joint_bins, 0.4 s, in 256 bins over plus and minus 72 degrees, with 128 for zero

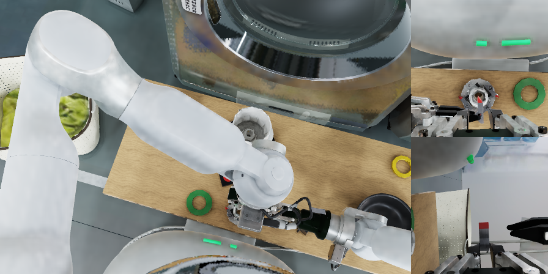R joints -2 49 -105 71 -50 10 71, 297 -35 262, 2 100 0, 0 0 100, 11. L joints -29 -75 86 -111 7 11 67, 279 -28 304, 0 0 -100, -3 100 0, 23. Camera 105 22 1264, 31 8 -95, 26 -97 0

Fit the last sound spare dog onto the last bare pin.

128 128 128 128 128 128 128 12 130 128 131 130 130 127 125 63
